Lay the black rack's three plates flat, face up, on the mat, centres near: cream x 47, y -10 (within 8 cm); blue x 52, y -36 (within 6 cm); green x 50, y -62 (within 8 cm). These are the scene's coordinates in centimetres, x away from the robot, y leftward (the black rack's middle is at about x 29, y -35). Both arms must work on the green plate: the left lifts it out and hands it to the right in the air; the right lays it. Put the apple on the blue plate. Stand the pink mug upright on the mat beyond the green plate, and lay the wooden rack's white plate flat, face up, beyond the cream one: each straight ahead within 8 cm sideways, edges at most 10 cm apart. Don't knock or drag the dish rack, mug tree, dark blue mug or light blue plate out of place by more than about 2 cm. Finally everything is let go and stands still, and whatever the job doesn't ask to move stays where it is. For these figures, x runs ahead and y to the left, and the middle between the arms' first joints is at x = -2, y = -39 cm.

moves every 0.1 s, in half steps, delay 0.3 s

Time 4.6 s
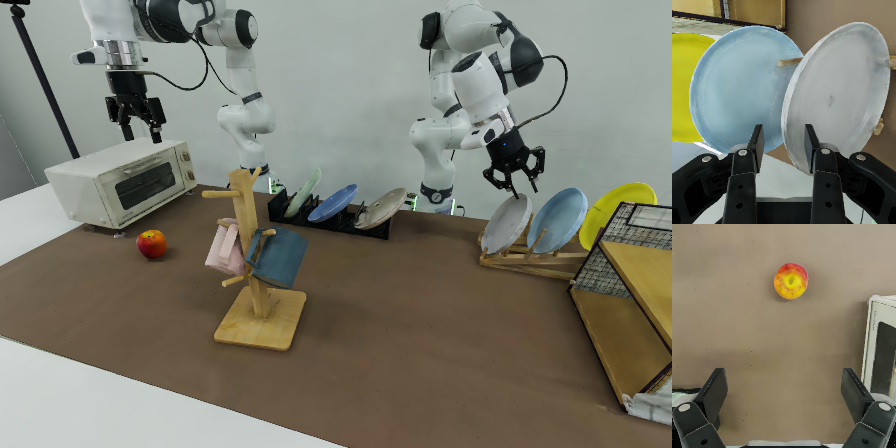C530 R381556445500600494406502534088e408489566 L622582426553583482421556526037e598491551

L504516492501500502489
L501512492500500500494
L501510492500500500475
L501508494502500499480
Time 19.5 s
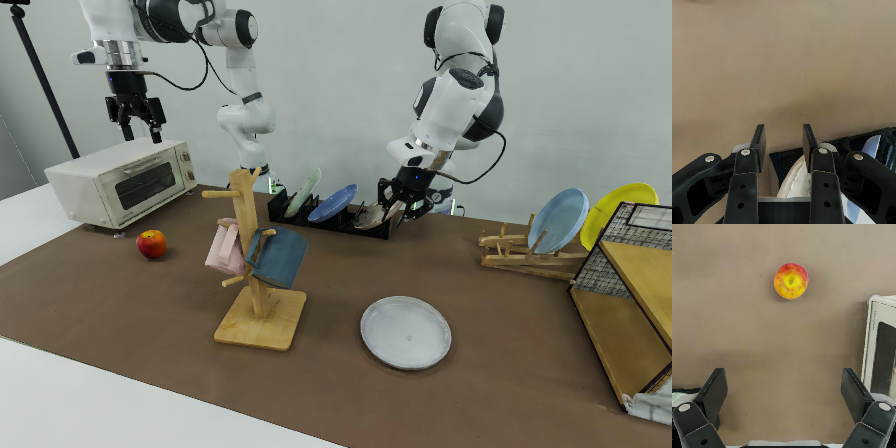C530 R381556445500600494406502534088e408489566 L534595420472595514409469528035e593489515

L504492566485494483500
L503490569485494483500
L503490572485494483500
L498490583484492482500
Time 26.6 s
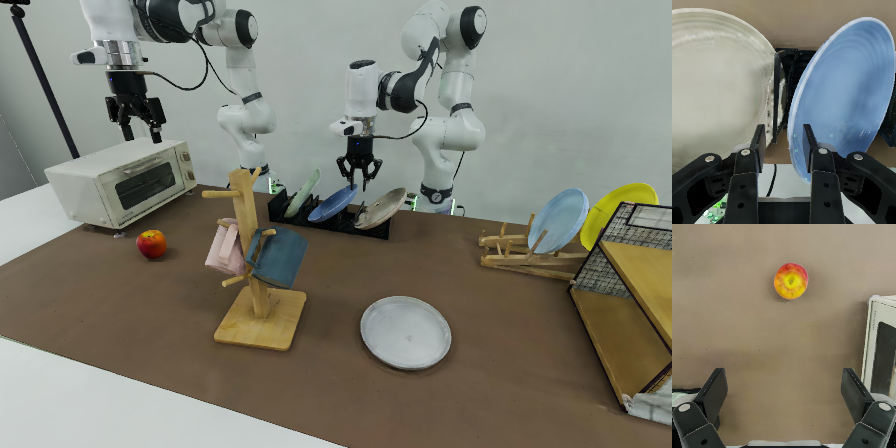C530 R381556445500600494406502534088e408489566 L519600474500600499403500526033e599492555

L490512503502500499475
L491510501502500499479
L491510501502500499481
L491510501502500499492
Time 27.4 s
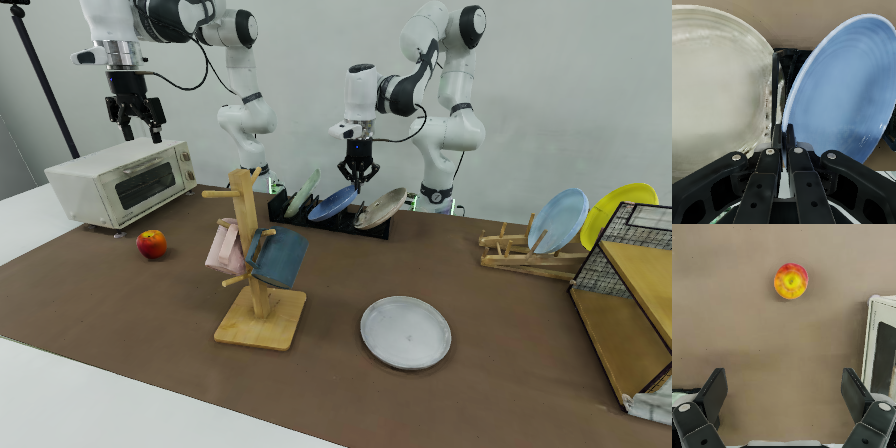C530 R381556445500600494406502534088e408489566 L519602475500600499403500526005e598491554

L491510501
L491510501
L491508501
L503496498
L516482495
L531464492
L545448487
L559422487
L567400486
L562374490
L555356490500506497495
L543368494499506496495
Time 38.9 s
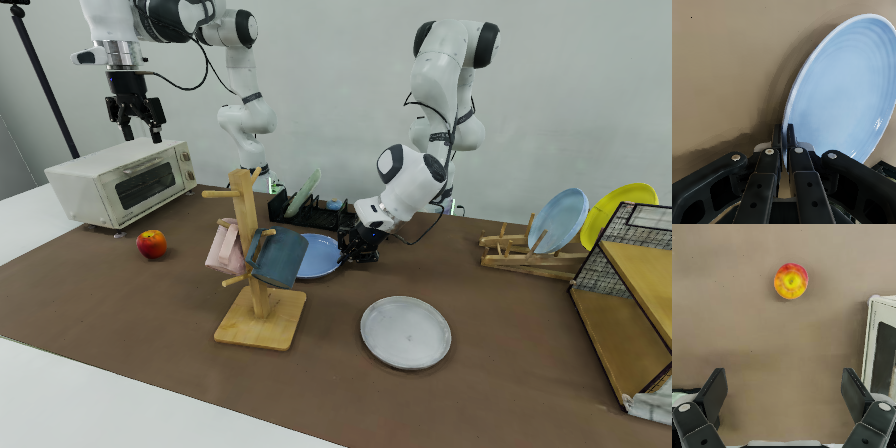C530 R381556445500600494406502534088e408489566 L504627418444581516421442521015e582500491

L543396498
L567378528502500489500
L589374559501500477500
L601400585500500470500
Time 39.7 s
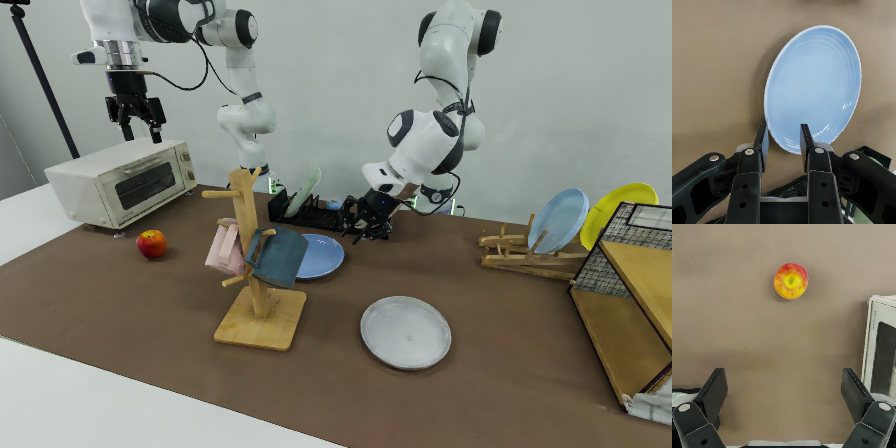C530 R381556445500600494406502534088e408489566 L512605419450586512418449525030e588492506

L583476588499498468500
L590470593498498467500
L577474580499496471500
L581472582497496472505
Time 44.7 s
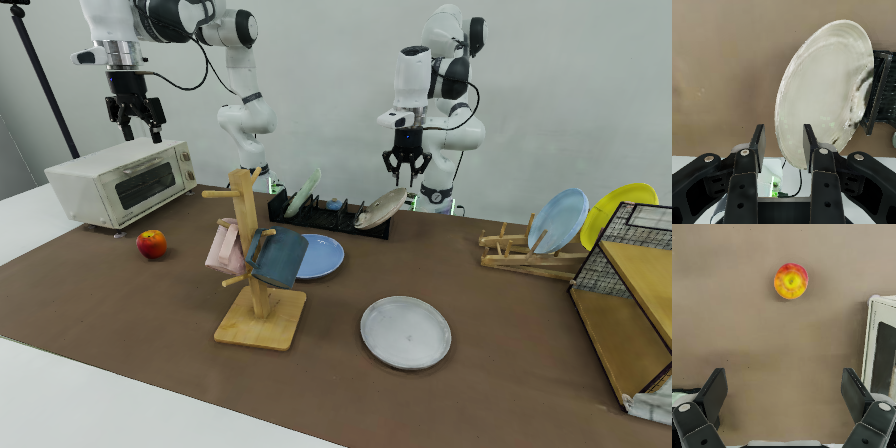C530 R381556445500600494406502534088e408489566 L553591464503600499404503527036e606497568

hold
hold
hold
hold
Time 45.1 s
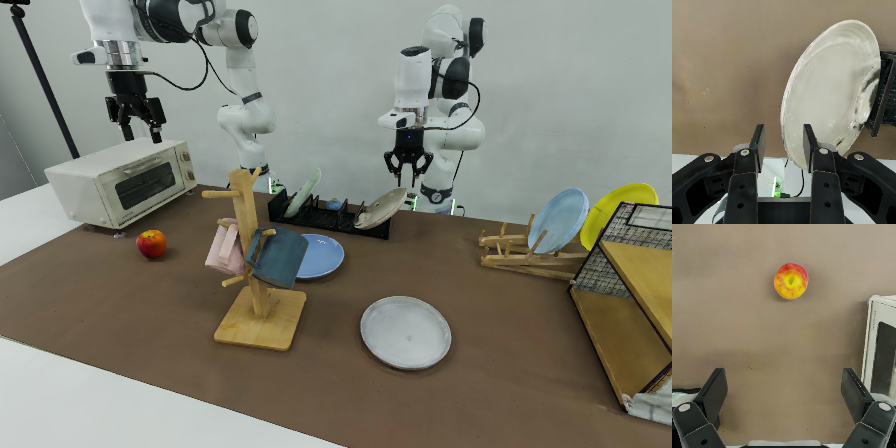C530 R381556445500600494406502534088e408489566 L554591463504600499404505526036e606497568

hold
L500516500
L503530500
L502540499
L500546500
L497540500
L494536499
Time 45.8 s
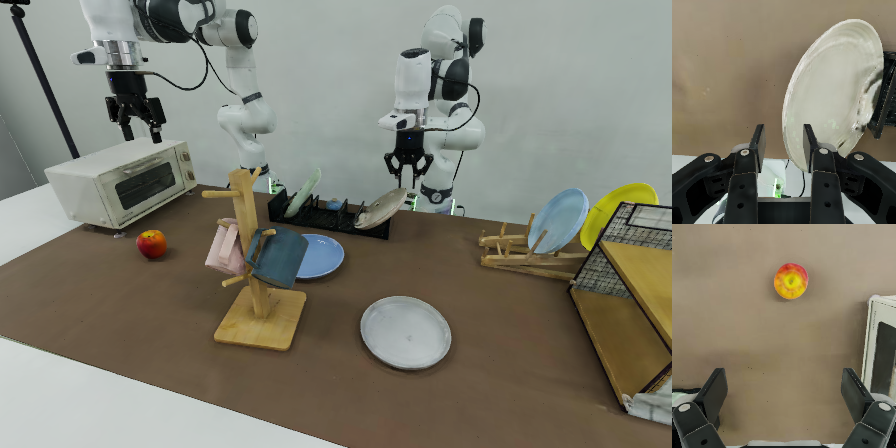C530 R381556445500600494406502534088e408489566 L555594464505600498404505526036e606497568

L492528499504500502492
L490522497504500502492
L489516498504500502488
L489514498504500502494
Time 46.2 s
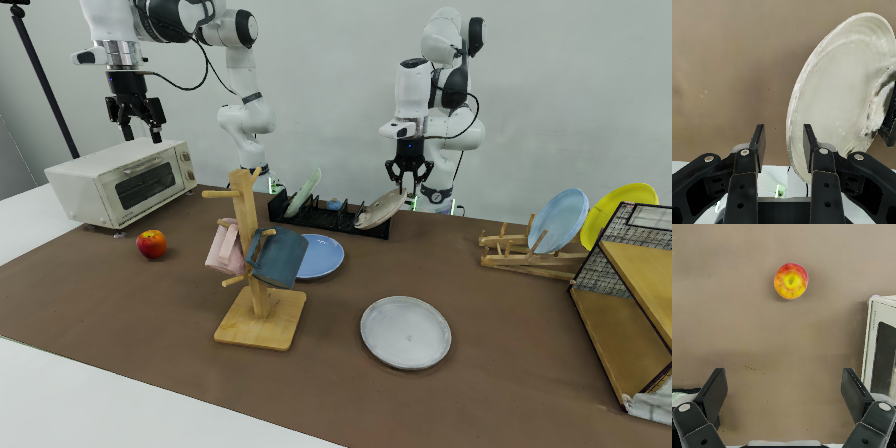C530 R381556445500600494406502534088e408489566 L556599464506600497404506526034e605497568

L489510498502500503474
L489508498502500503479
L490508500502500503481
L490508500504500502491
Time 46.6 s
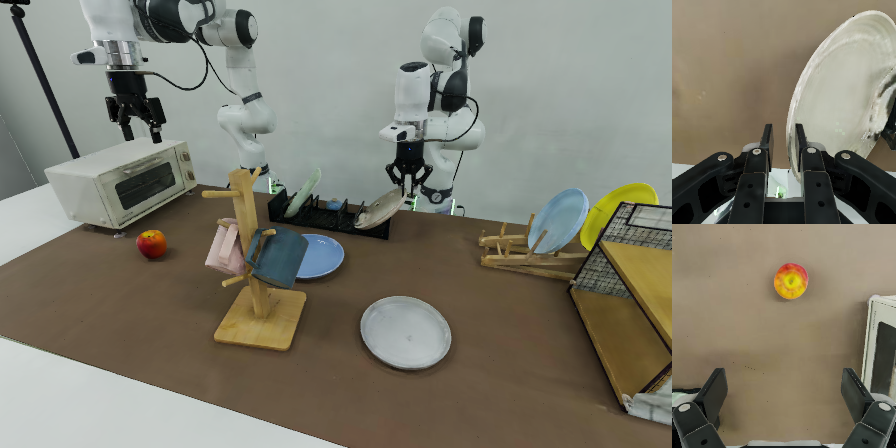C530 R381556445500600494406502534088e408489566 L556600463506600497404506526019e605497567

L491508501504500502495
L491508501504500502495
L491508501504500502495
L491508501
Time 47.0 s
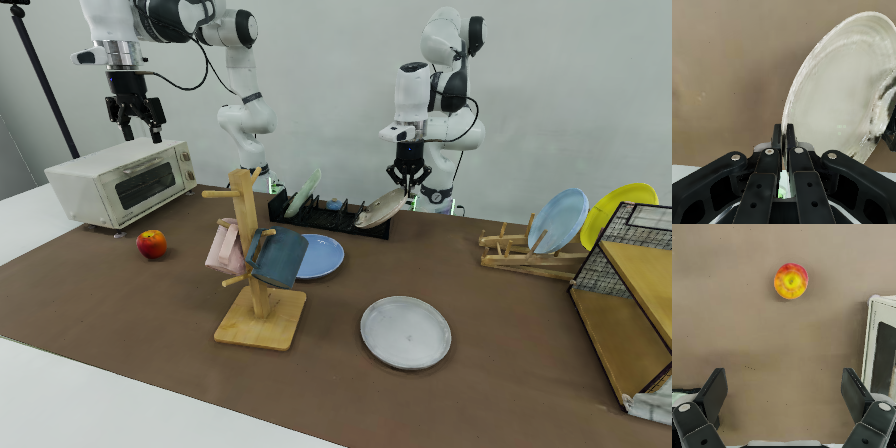C530 R381556445500600494406502534088e408489566 L556600463506600497404506526006e605496566

L491508501
L491508501
L491508501
L503490498
L518474494
L533450491
L549426486
L551388488
L546356489
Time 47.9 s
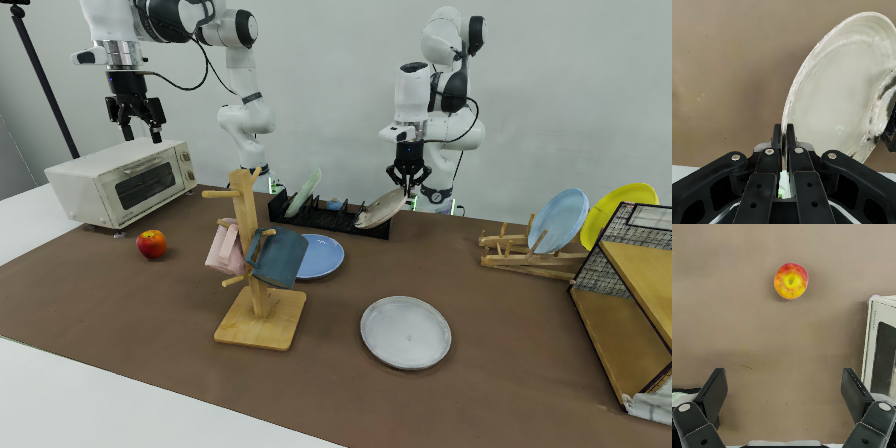C530 R381556445500600494406502534088e408489566 L556600463505600498403505526006e605496566

L534360495
L526374501
L522414506
L520444508
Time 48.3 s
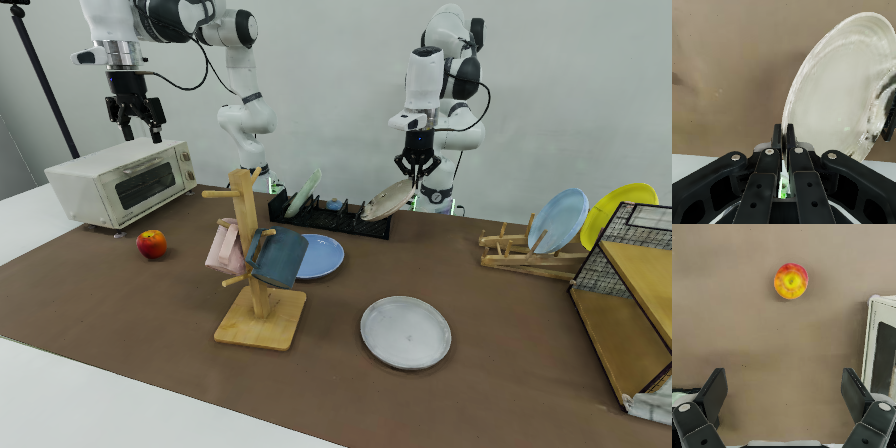C530 R381556445500600494406502534088e408489566 L560587460504600499403504524006e605497568

L521464509
L523472508
L523472508
L522472506
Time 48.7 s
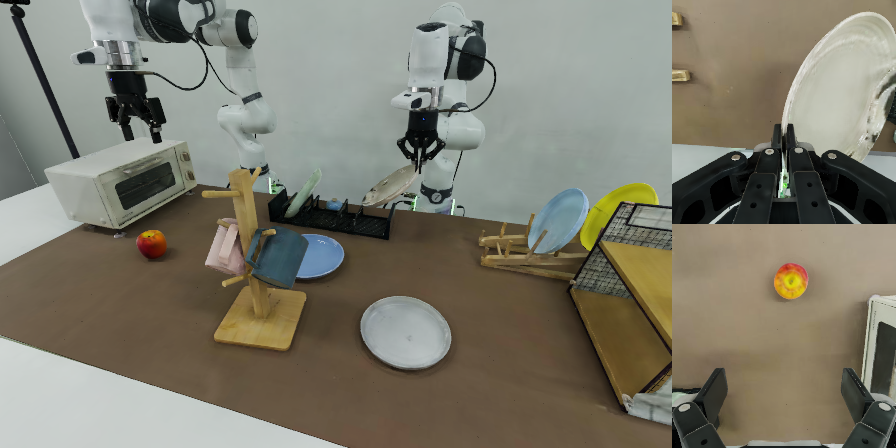C530 R381556445500600494406502534088e408489566 L560579459504600498403504525006e606498570

L520472508
L520472508
L520472508
L520472508
L520472508
L517474507
L512482506
L506490505
L502498503
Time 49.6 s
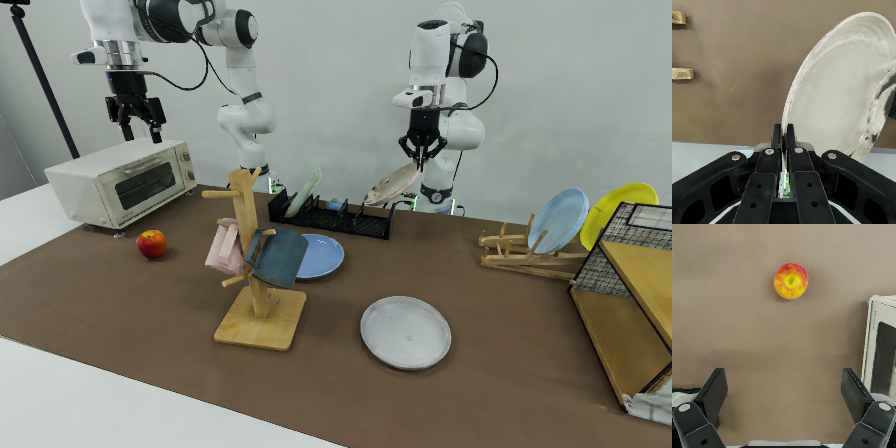C530 R381556445500600494406502534088e408489566 L562577460505600499404505526006e606499570

hold
L500504500
L500504500
L500504500
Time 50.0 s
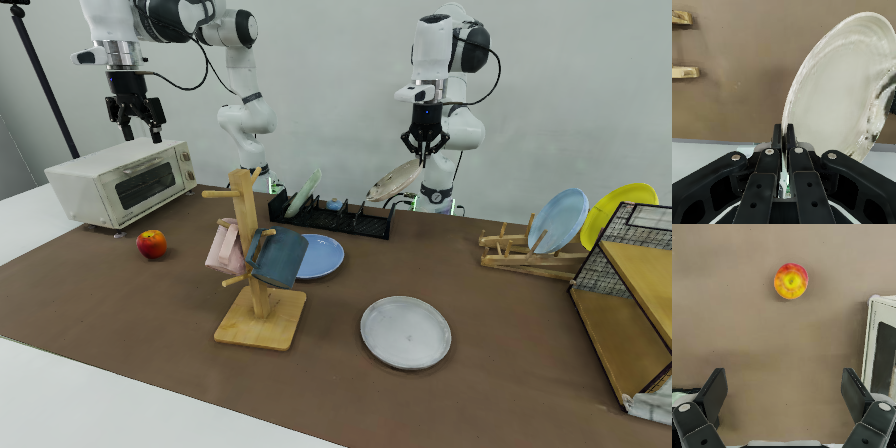C530 R381556445500600494406502534088e408489566 L563575460505600499404505526006e607499572

L500504500
L500504500
L500504500
L500504500
L500504500
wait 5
L502510476501500509495
L507520455503500515495
L510530429505500524495
L507538411507498530495
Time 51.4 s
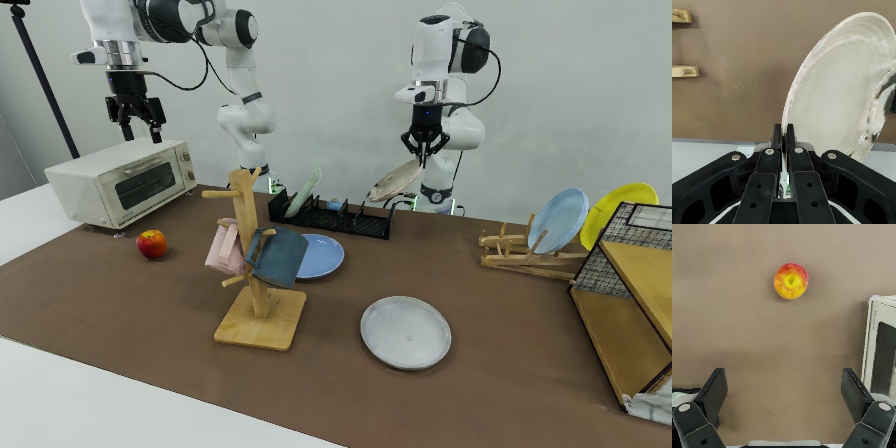C530 R381556445500600494406502534088e408489566 L563576460505600499404505527006e606499570

L504544403509498533495
L492532424508498529495
L488528422507498530495
L486526416506500533495
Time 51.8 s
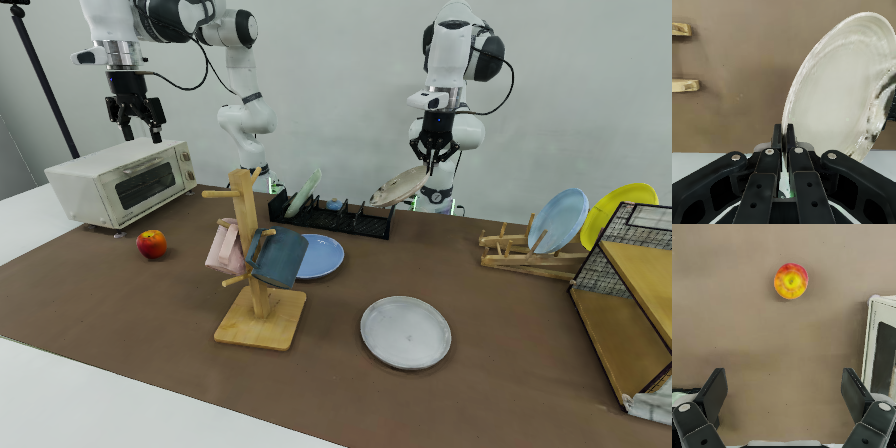C530 R381556445500600494406502534088e408489566 L568581451495600502404495527006e606495564

L489528407506500535495
L491522423506498528495
L493528419507498530495
L489532414507498530495
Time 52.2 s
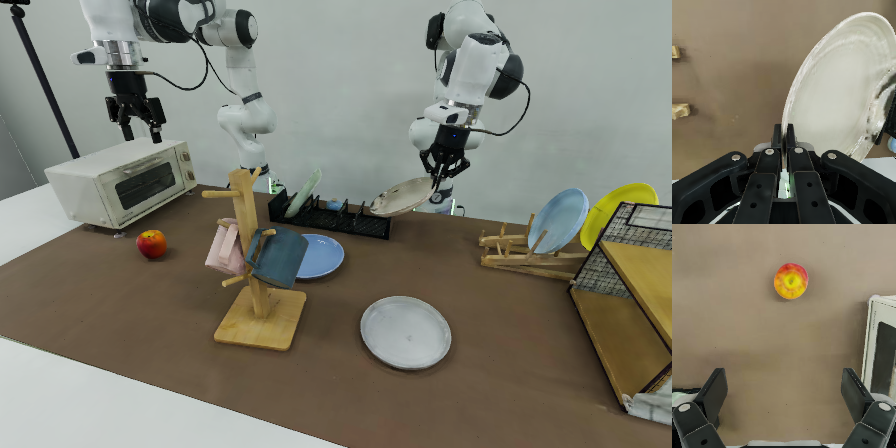C530 R381556445500600494406502534088e408489566 L569586441483598506405482527006e605491552

L492538404507498534495
L491532420506498528495
L491540420506498528495
L490546418505498531495
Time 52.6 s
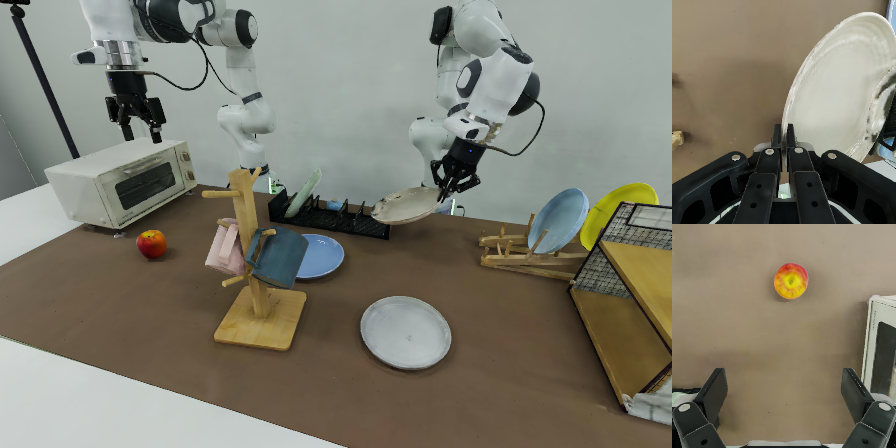C530 R381556445500600494406502534088e408489566 L570591432470595509409469526006e604488539

L489554414505496534495
L492542427504496526495
L490554435505496524495
L488562442505498524495
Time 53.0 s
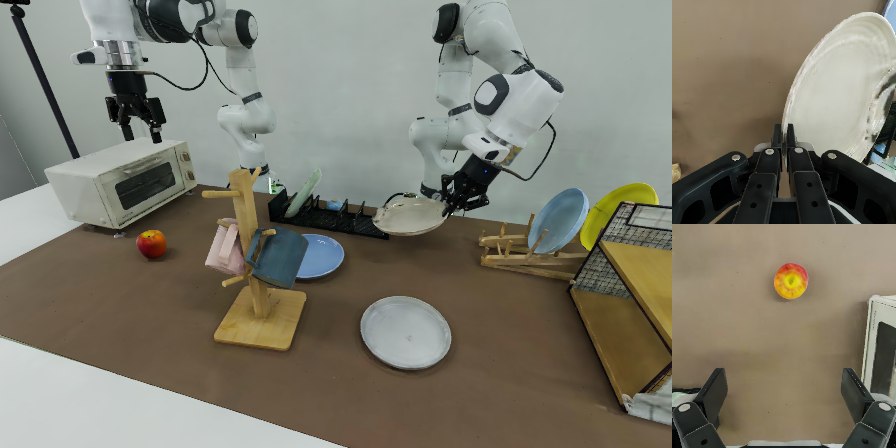C530 R381556445500600494406502534088e408489566 L572598423458590513414456525006e603488524

L487574445504498526495
L490558455504498522495
L493560463505498516495
L490554470502496513495
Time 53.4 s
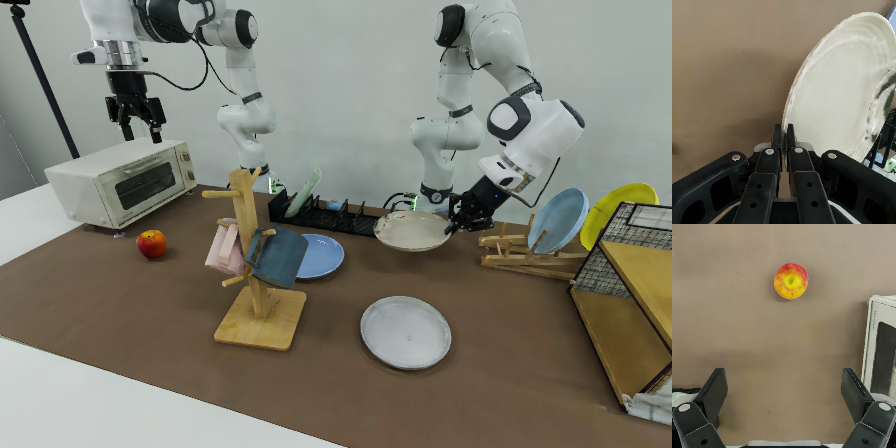C530 R381556445500600494406502534088e408489566 L572607416449585515419447524006e601490510

L487548475501496512495
L486542478500496510495
L488536477499496508495
L490526475497494507495
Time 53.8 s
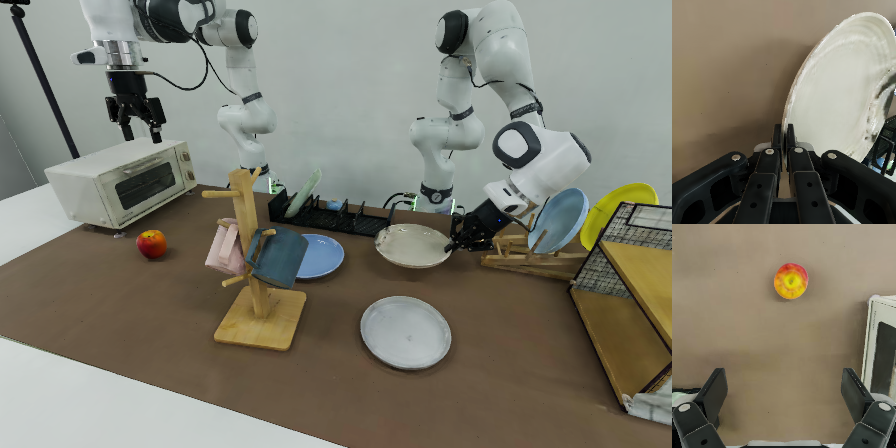C530 R381556445500600494406502534088e408489566 L572618413445581518422442523006e599493500

L489522478497494507495
L490518480496494505495
L489516481496494505495
L489514481497494502495
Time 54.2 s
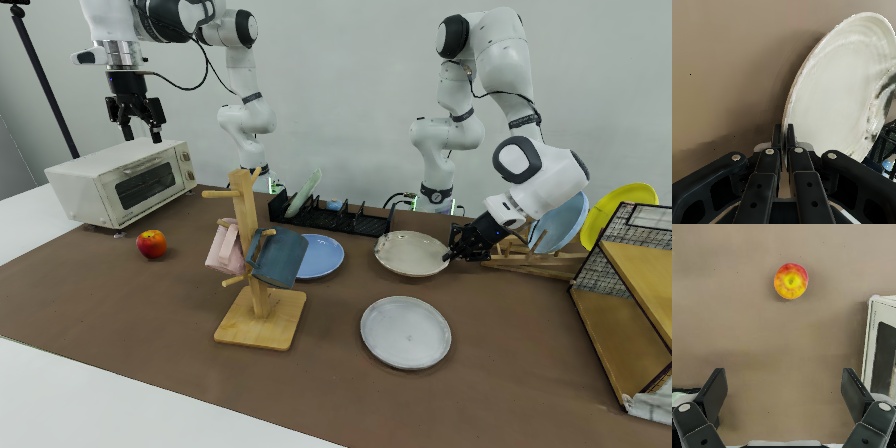C530 R381556445500600494406502534088e408489566 L572623413443580519423440522006e598495495

L489514481497494502495
L487514482497494502495
L485510483496494505495
L485504483496494505495
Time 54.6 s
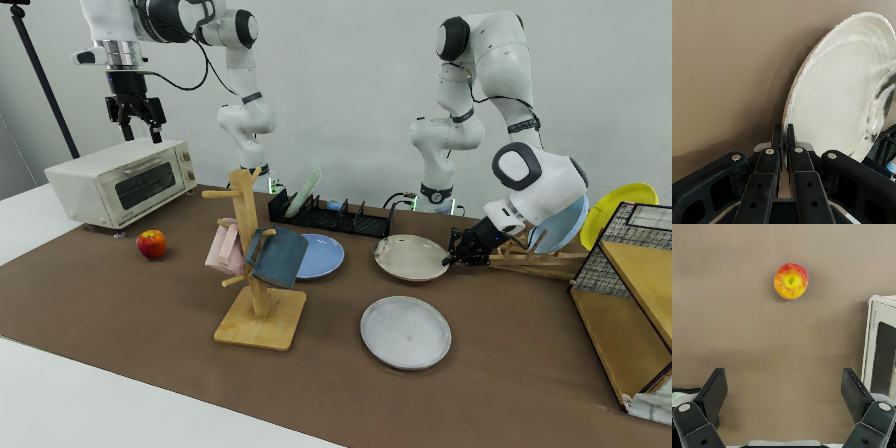C530 R381556445500600494406502534088e408489566 L573626413443580519423440522006e598497493

L485500483496494505495
L487498482497494502495
L488498484497494502495
L487498485497494502495
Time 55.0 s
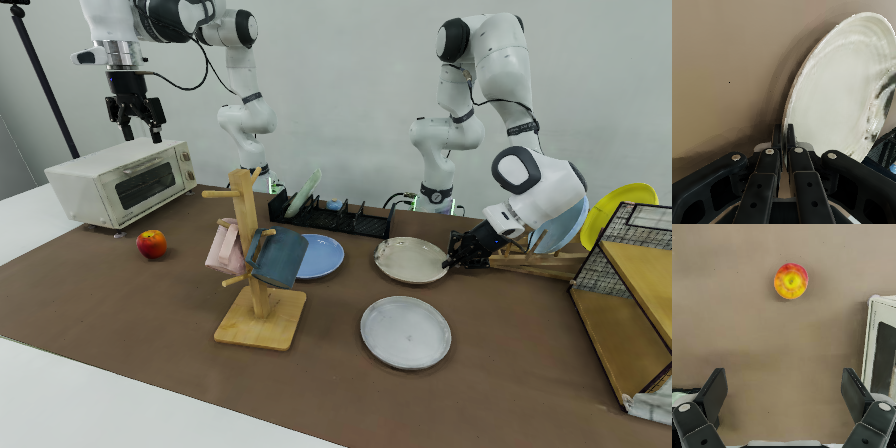C530 R381556445500600494406502534088e408489566 L573628413443580519423440522006e598497492

L487498485497494502495
L487498485497494502495
L487498485497494502495
L487498485497494502495
L489498488
L491498491
L496498495
hold
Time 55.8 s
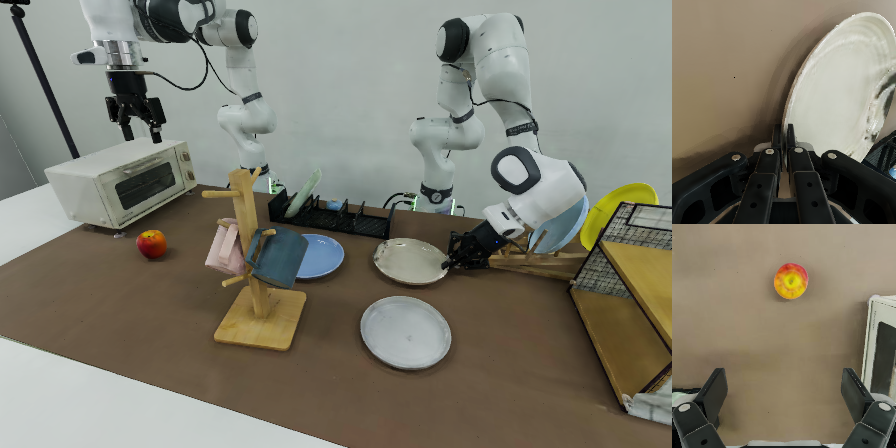C530 R381556445500600494406502534088e408489566 L572627411442580517423440522006e598497492

hold
hold
L500496500500500500516
L500496500500500500516
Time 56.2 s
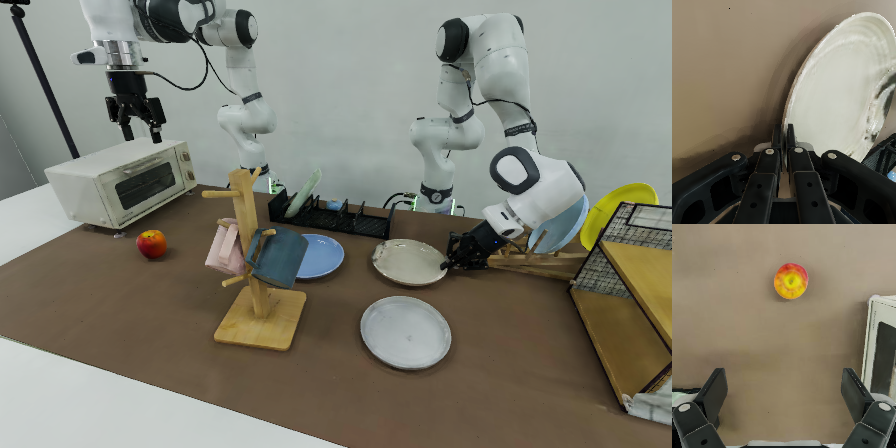C530 R381556445500600494406502534088e408489566 L571627411442580516423439521006e598497492

L510480497501500502521
L520464498501500502511
L529430496503500500507
L534398503
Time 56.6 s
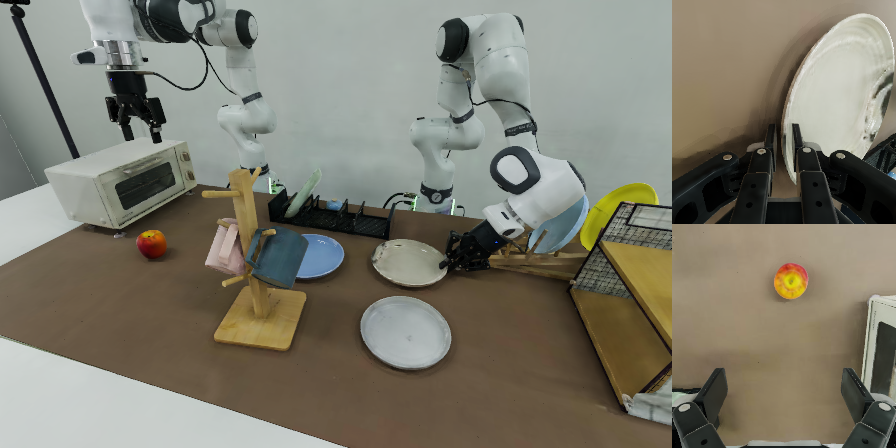C530 R381556445500600494406502534088e408489566 L571627410442580515423440522023e598497492

L503382532503504490500
L473378562502504482500
L445402584500504476500
L428428599498502474500
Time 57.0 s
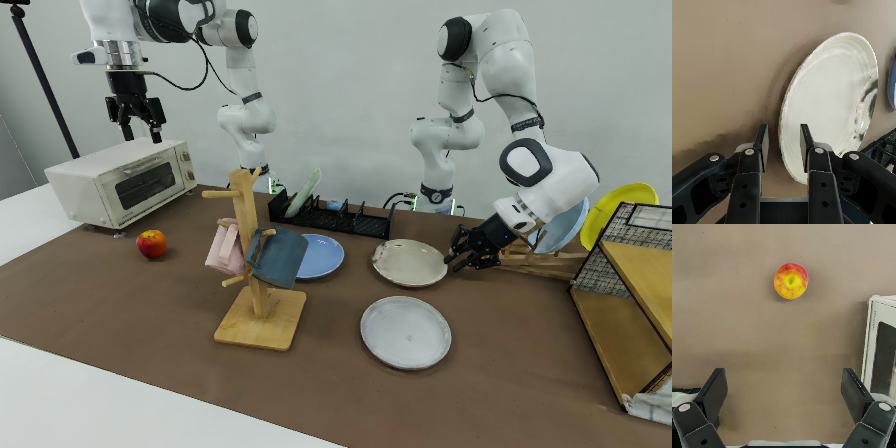C530 R381556445500600494406502534088e408489566 L574618406441579513424439522030e599495496

L428454602497500472500
L454478583496500478500
L458484578496500478500
L460486574495500476500
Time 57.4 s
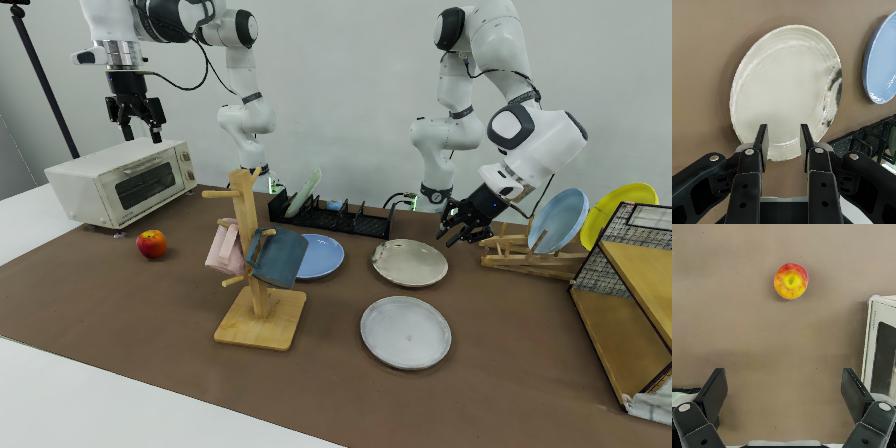C530 R381556445500600494406502534088e408489566 L564604414449585513419447524030e600490509

L450482578494498472500
L461484565495498476500
L458482568494500477500
L458482568492500476500
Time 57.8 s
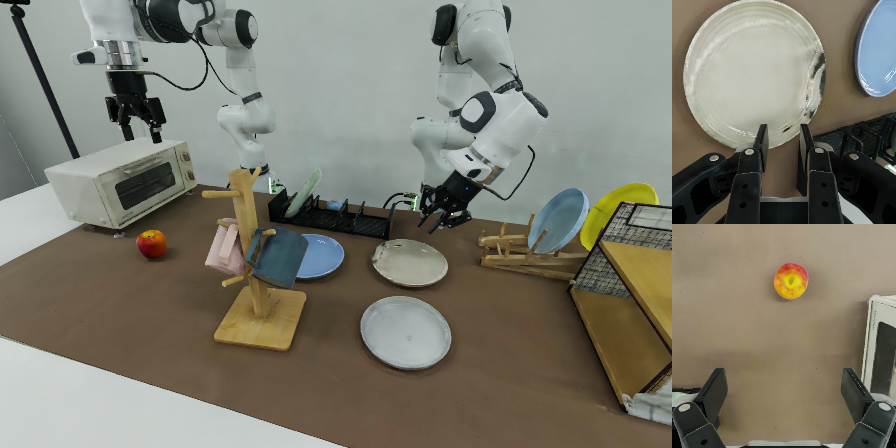C530 R381556445500600494406502534088e408489566 L555602422456589512415454525030e600488520

L451480572491500474500
L463484561492498479500
L463482561491498477500
L463482561492498476500
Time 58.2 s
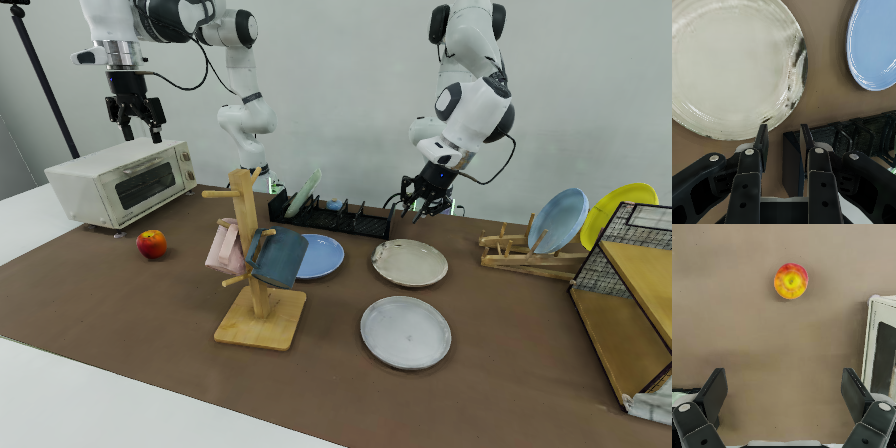C530 R381556445500600494406502534088e408489566 L546598430464593511411463527030e600488528

L454480566490498473500
L464484556492498479500
L462484557491500477500
L463482559492500476500
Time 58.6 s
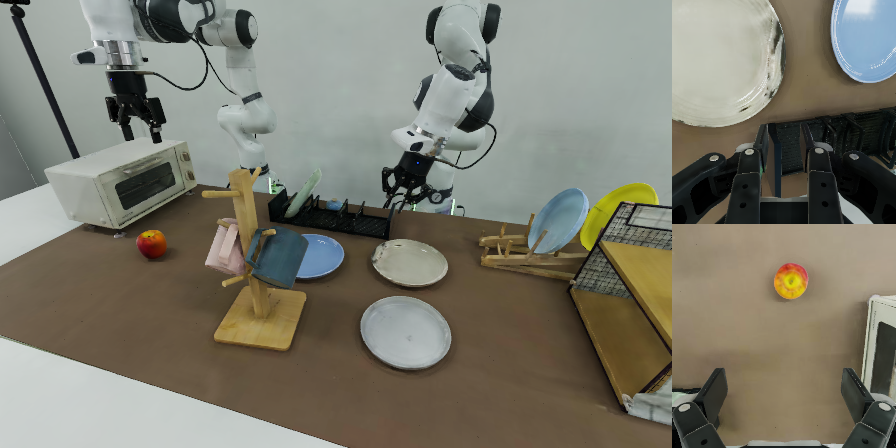C530 R381556445500600494406502534088e408489566 L537595437473596508408472527030e599488534

L457480563493498473500
L467482553494498477500
L464476553494500477505
L463474554494500475505
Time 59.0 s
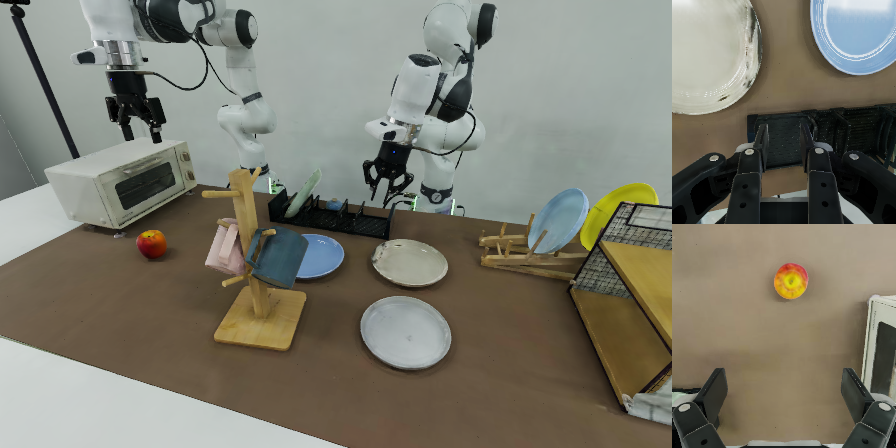C530 R381556445500600494406502534088e408489566 L528593444481598505406481529030e598488538

L455470560494500472500
L466474549495498476500
L464474549495498476500
L462474547494498475500
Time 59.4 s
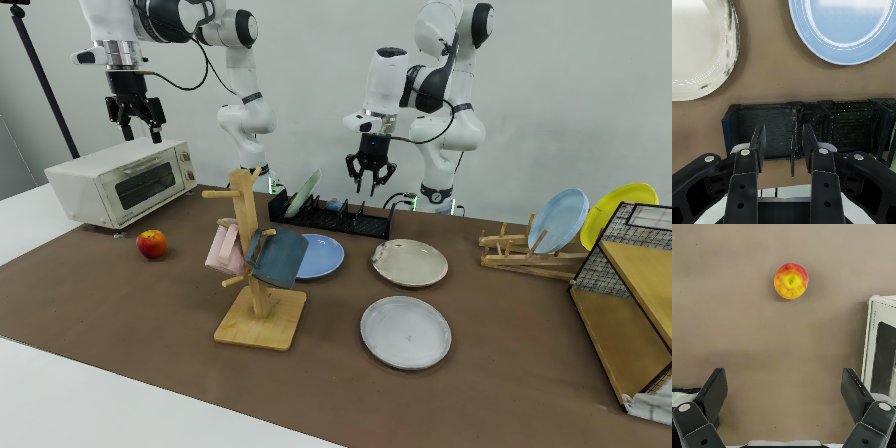C530 R381556445500600494406502534088e408489566 L520590452490599502405490530035e597488541

L453472551494498472500
L462478540495498476500
L458478541495498476500
L455478540496498474500
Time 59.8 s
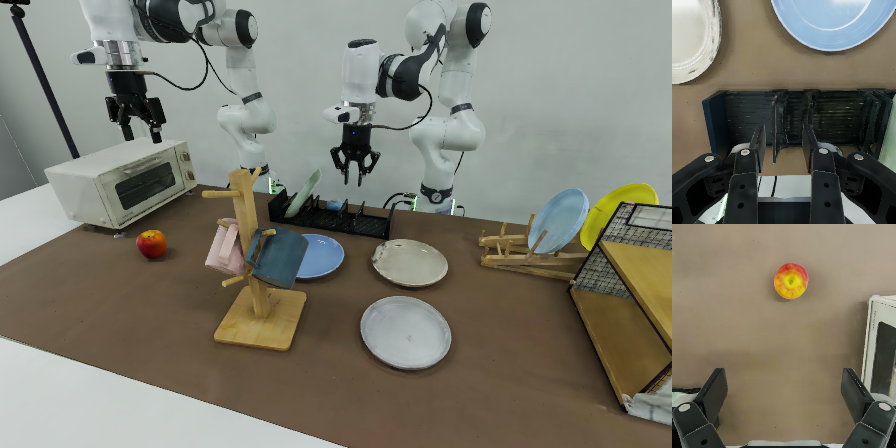C530 R381556445500600494406502534088e408489566 L512586460498600499405499530035e595489542

L446476544494498472500
L456480534495498476500
L451478535495498476500
L451478535494498475500
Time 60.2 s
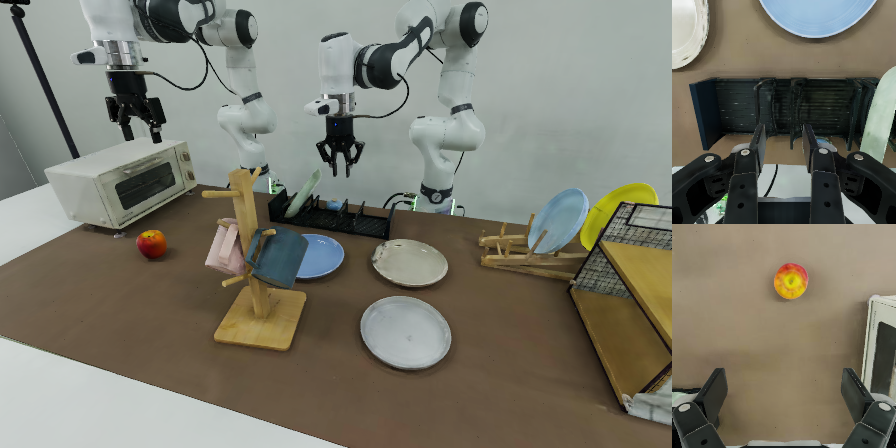C530 R381556445500600494406502534088e408489566 L504583467507600497405508530035e592489540

L443474541492498471500
L453478531492498476500
L452484530494498477500
L456488524494496477500
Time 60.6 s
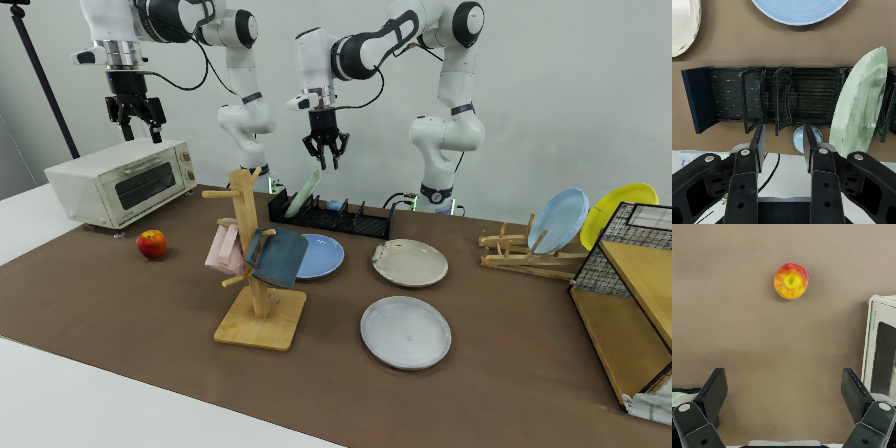C530 R381556445500600494406502534088e408489566 L496580475516599494406517530035e588489534

L458492523494496477500
L461494521494498477500
L466496517493498480500
L476496508494498485500
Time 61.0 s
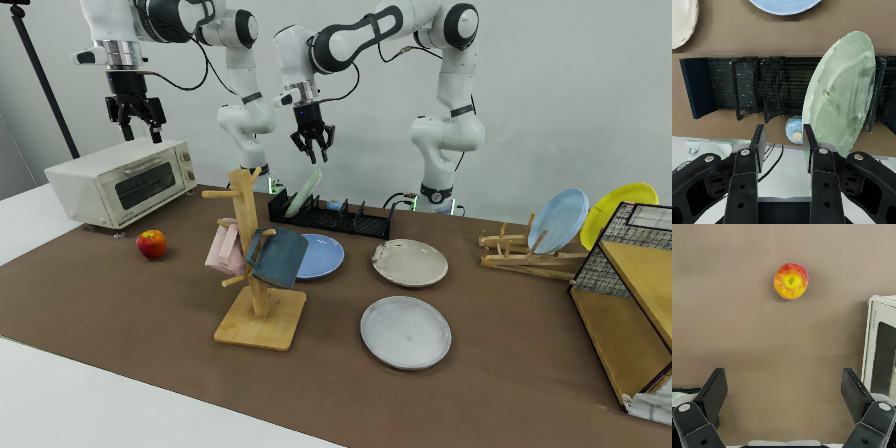C530 R381556445500600494406502534088e408489566 L488578481524597492408525530035e583490526

L487504499493496487500
L500508493493498490500
L507512490493498490500
L510512490493498490500
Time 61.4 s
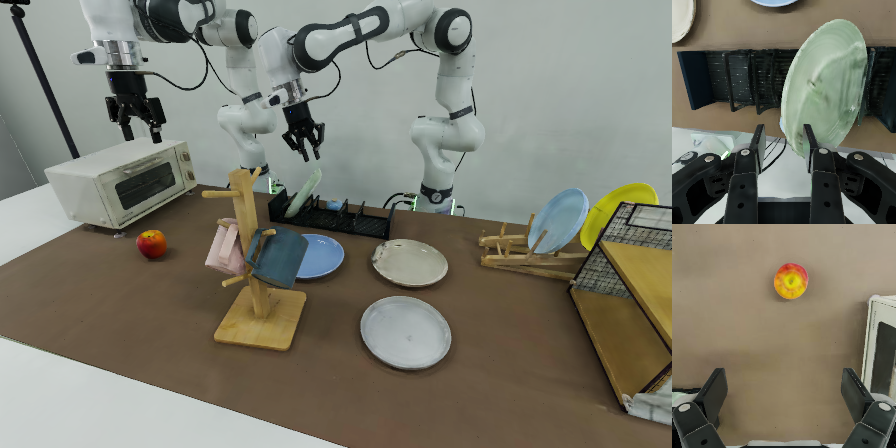C530 R381556445500600494406502534088e408489566 L483578485529595492409530530035e578492520

L510514490491498491500
L511516492491498491500
L511512492490500493500
L511508492490500493500
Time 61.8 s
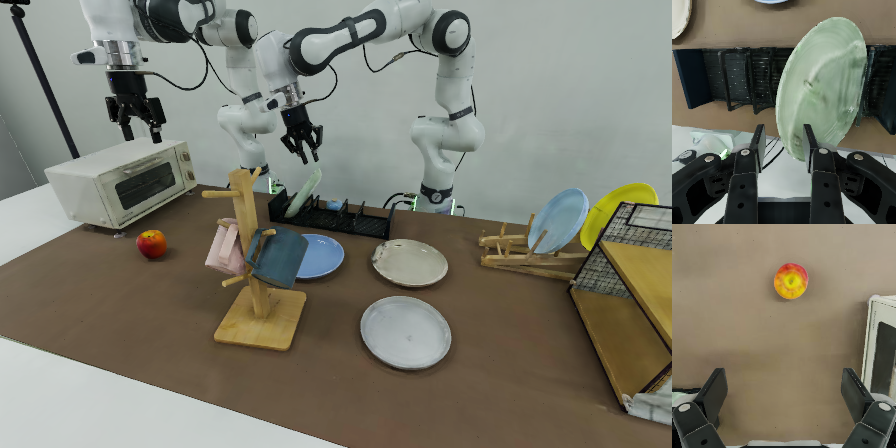C530 R381556445500600494406502534088e408489566 L483581485530595494410531530035e576492517

L510504490490500493500
L510504490488500494500
L510502490488500494500
L510502490490500493500
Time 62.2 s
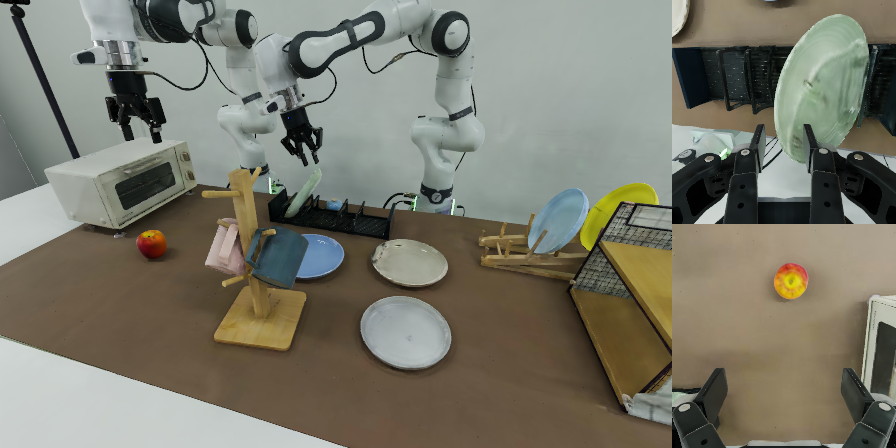C530 R381556445500600494406502534088e408489566 L483582485531595494410531530035e576493517

L510502490490500493500
L512502489490500493500
L512502489490498493500
L512502489490498493500
L512502489491500494500
L512502489491500494500
L510502490491500494500
L516514488491500494500
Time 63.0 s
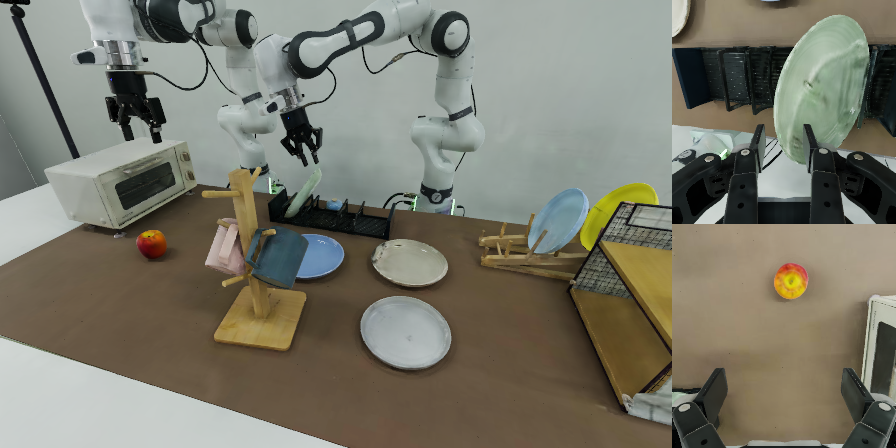C530 R381556445500600494406502534088e408489566 L483582485531595494410531530035e576493517

L521528488491500494500
L524540485491500494500
L524546482489500495500
L522542479490500497500
L521536478489500498500
L517526475489500498492
